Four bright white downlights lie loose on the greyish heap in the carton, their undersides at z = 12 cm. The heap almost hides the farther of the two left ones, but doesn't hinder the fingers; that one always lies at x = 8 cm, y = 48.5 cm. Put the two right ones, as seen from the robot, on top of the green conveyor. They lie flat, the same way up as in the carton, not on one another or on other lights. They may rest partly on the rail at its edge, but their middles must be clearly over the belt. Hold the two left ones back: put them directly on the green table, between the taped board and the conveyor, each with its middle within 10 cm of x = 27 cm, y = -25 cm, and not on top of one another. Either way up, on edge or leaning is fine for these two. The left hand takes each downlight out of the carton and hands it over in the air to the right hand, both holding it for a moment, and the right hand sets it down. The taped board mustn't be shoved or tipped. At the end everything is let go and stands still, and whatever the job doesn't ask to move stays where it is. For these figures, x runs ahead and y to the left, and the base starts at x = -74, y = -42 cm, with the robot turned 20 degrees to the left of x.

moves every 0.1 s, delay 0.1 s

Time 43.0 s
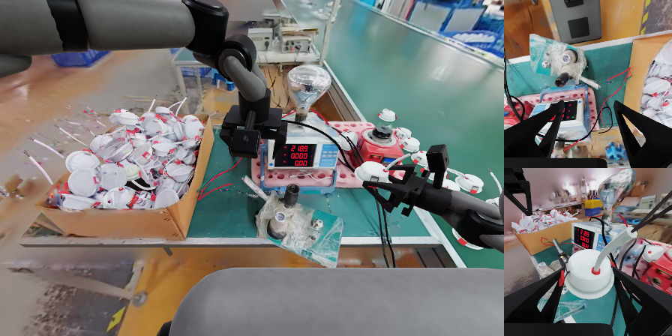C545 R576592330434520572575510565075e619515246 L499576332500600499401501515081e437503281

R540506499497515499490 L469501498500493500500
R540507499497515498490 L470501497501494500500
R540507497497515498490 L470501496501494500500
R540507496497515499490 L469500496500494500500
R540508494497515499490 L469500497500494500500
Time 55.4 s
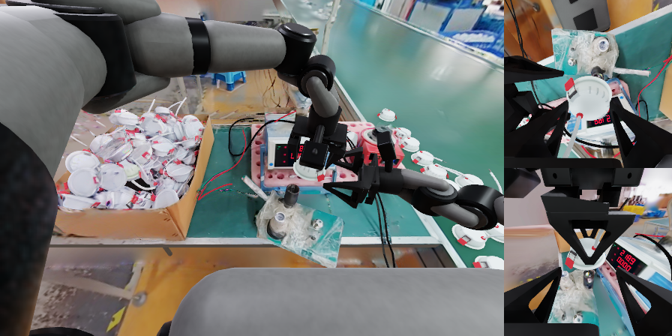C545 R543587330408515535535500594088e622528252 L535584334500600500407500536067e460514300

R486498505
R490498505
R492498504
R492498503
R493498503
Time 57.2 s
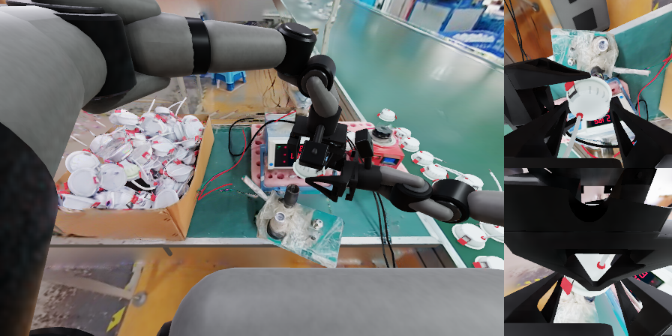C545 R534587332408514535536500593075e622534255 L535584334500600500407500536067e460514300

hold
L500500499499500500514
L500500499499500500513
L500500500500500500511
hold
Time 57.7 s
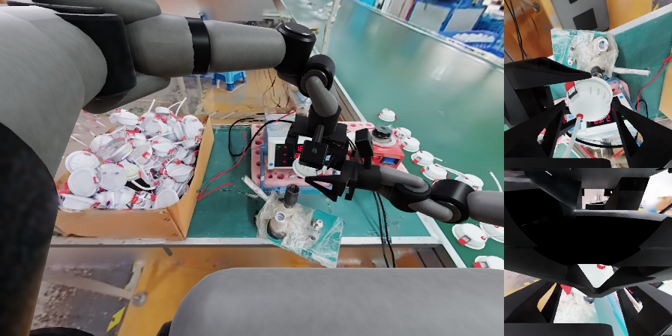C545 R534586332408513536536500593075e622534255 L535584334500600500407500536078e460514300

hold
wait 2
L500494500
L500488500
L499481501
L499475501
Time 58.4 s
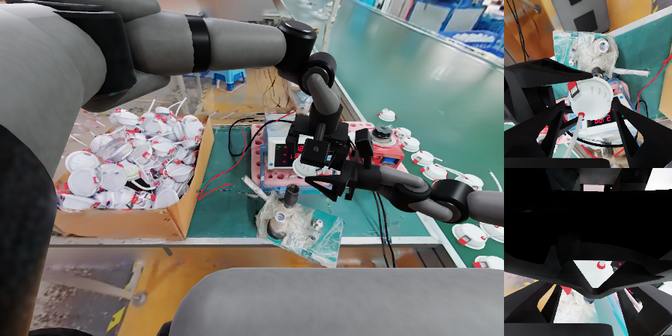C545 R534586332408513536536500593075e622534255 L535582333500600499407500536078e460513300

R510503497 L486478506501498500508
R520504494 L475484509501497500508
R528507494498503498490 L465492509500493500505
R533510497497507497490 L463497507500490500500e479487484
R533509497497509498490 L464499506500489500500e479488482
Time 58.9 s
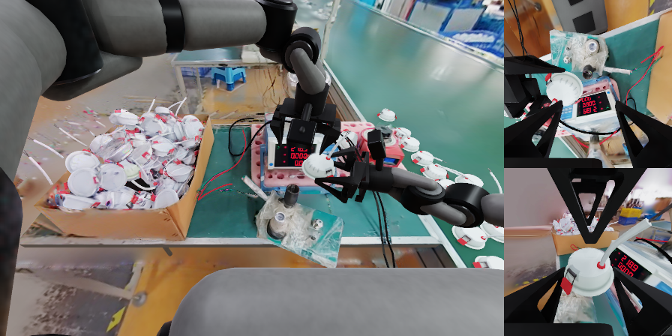C545 R542587331409514539539499592075e622529253 L524575336500600499404500529086e453508295

R534509499496511498490 L464499506501488500500
R534509500496511498490 L465499506501488499500
R534508500497511498490 L464501505500488500500
R534508500498511497490 L464501506500488500500
R534508499497511497490 L465500505500488499500
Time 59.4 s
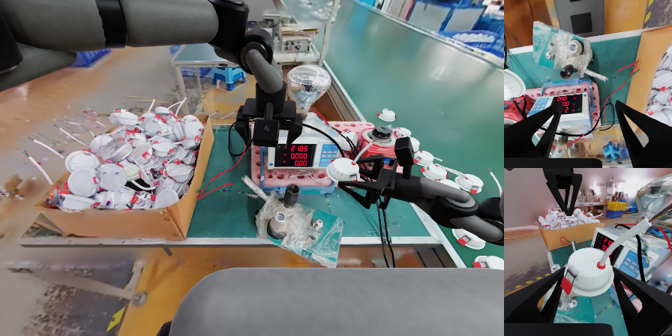C545 R558590331417519553554502584075e621521249 L506576339499600499400499509086e443504287

R534508499497511498490 L465500505501488499500
R534508499497511498490 L464501505500488500500
R534508499497511498490 L464500505500489500500
R534508499497511498490 L465500506501489500500
R535508499497511498490 L464500506501488499500
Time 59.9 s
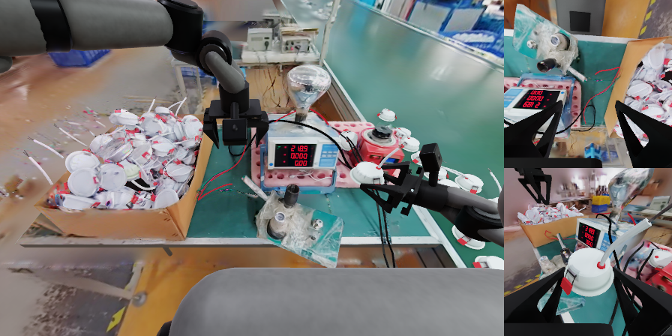C545 R573593331428524565568504573075e619516247 L489576341500600499400499491086e436503280

R534508499498511497490 L463501507501487499500
R534508499498511497490 L462501507500487500500
R534508499497511498490 L463502506500488500500
R535508499497511498490 L464502505500488500500
R535507498497511498490 L463503505500488500500
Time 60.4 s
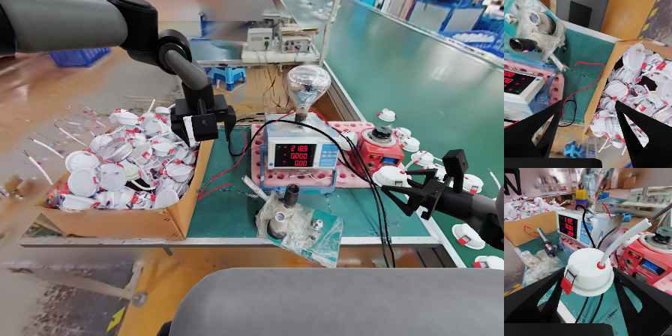C545 R589597331442529576580504560075e619514246 L471576344499600500404499472086e431503274

R534508498497511498490 L463503504500488499500e488506490
R534508498498511497490 L463503504500488499500e489506491
R533511500498511497490 L462503505500487500500
R532514500497511498490 L462504505500488500500
R528519503496512498490 L463503505500488500500
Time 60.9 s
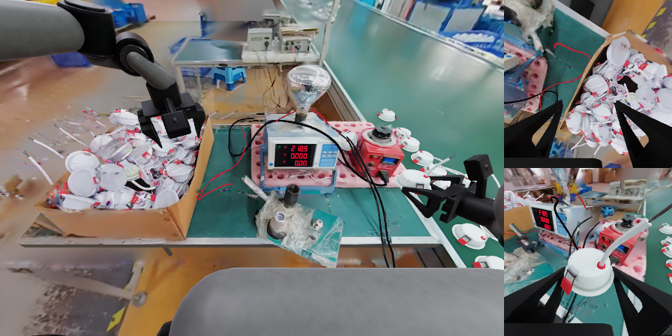C545 R604600331456534583589503546075e619514246 L455577347500600500411500455086e427504270

R524523505497512498490 L464502505500488500500
R517527507497512498490 L465501505500488499500
R515529509497511498490 L464502505500488499500
R510529511497510499490 L463503504499488500500
R509530510497510499490 L464504503499489500500
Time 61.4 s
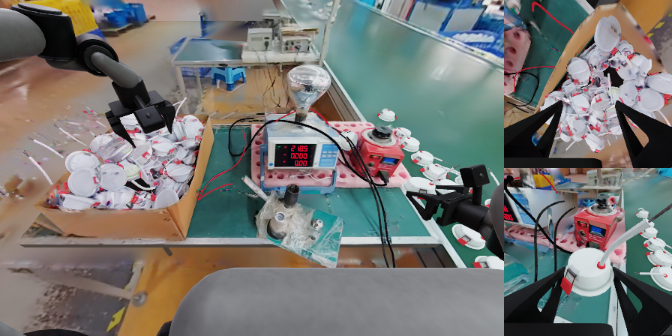C545 R614611335475539588596501527075e620521248 L437578350500600500422500438086e425506268

R507531510497509498490 L466508503500489500500
R506531510497509498490 L467512503500488500500
R502520506499505499490 L480510502500492500500
R499517504 L485511503500493500500
R502517505 L486512504501493499500
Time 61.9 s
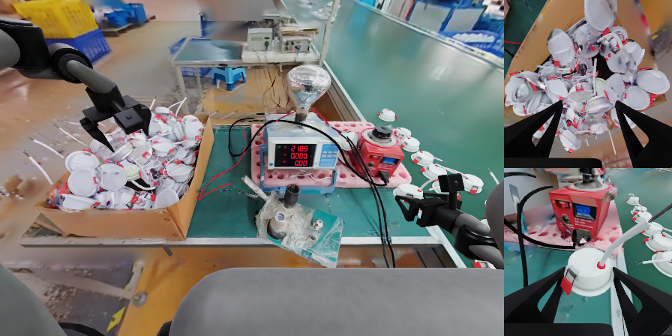C545 R616625339486543589599500515075e622534251 L422582351500600499434499425086e423509269

R504517506 L484514503501493500500
R499514504 L489512501500495500500
R499512502 L493509502500496500500
R500510502 L494508503501496500500
R500509502 L496508503501497499500
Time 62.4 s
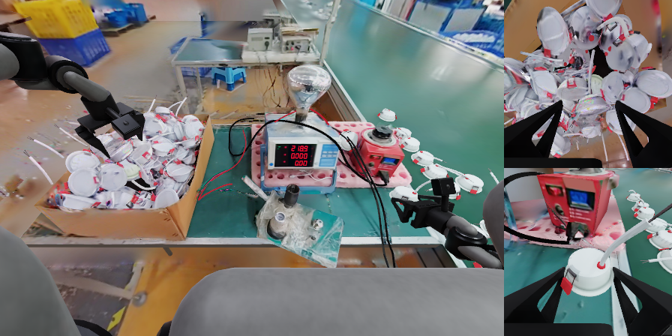C545 R618630342488542590599500514075e622540252 L416587352500600499441499419086e423511270

R499508502 L496507502
R500507501 L497506502500498500500
R500506501 L498505502
R499506501 L498504502501498500500
R499506501 L496505502
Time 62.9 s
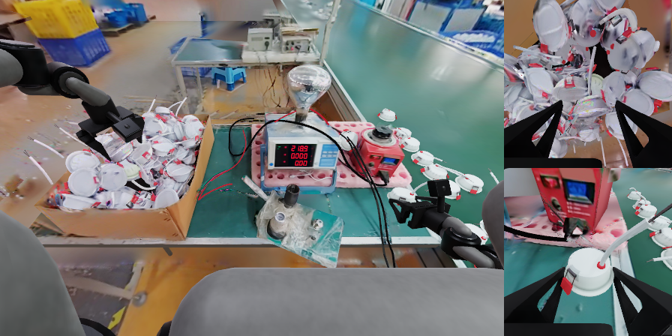C545 R617632343488542590599500514075e622542253 L415590352500600499444499417086e423512271

R500505501 L497505501500498500500
R500504500 L497503500
R500503500
R500502499
R500502499
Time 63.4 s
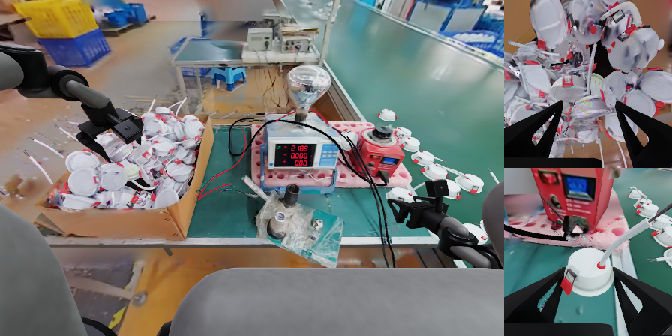C545 R617633343488542590599500514075e622544253 L414591352500600499445499417086e423513272

R500502499
R500502499
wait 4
R499500500500500500514 L496512500
R500500500500500500512 L492523500
R500500500500500500510 L493532497
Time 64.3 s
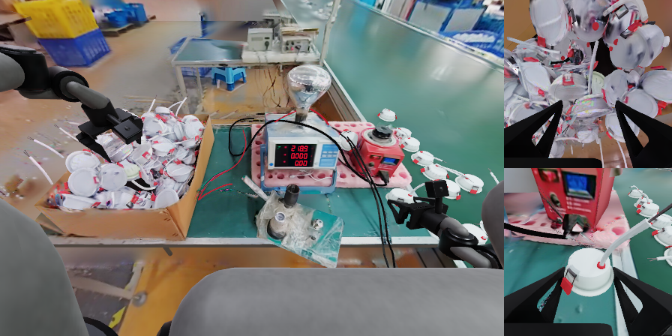C545 R617634343487543590599500514084e622543253 L412594353500600500446500416086e423514273

L497533497
R500495498 L501524499
R500489497 L502517500
R501483494 L501507500501500500460
R502479493 L500502500501500500460
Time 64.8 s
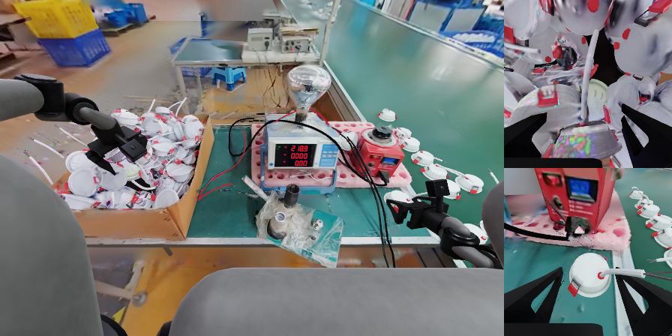C545 R617631342486543589599500515085e622540252 L411605352500600500446500416072e423519275

R502478493 L499500500500500500474
R500477495 L500500499500501500478
R499477495501498501500 L500500498500501500478
R498478494502495501500 L500500499500501500478
R495479494502494501500 L500487500
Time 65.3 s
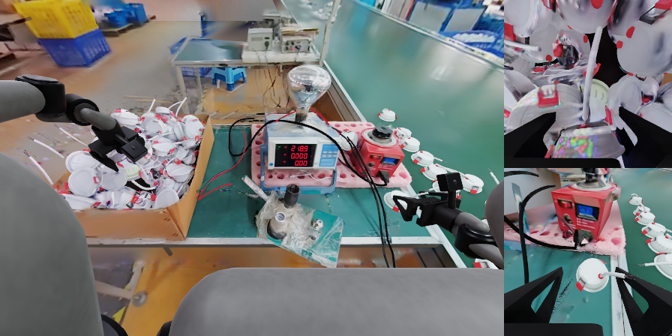C545 R616621339482542589598500519085e622531251 L411605353500600500446500416068e423518275

R492480494502494501500 L500475500
R490479495502493502500 L502464500500505500490
R492479495502493502500 L504459500501509500490
R493479494502494501500 L507459501501510500490
R492480494502494501500 L507460500501510500490
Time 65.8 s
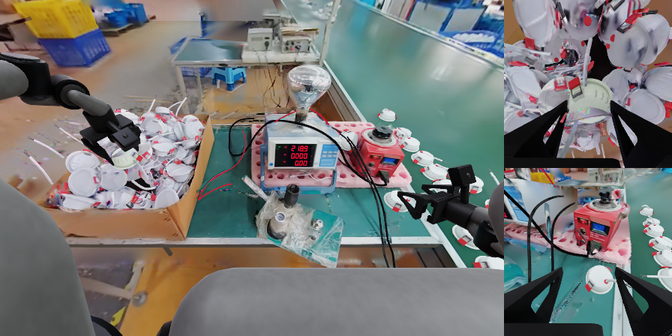C545 R611612337471539587595502531085e621523249 L413592352500600499438499421068e423514273

R491480495502494502500 L516465499500512500490
R490480495502493502500 L523471497500513500490
R489480495502493502500 L532482496501513500490
R489481495502494501500 L535490495501511500490
R487482496503494501500 L534497494500510500490
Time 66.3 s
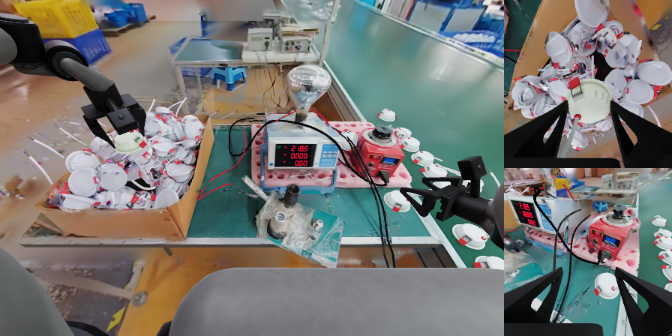C545 R606604334460537584591503542085e619517247 L424581351500600499424499435068e424509271

R486484496503493502500 L534497496500509499490
R484486495502492502505 L535497496501510499490
R483486495502492502505 L537499496501510500490
R482486496502492502500 L537499496501510500490
R481488497502493502500 L536499496501510500490e500500501
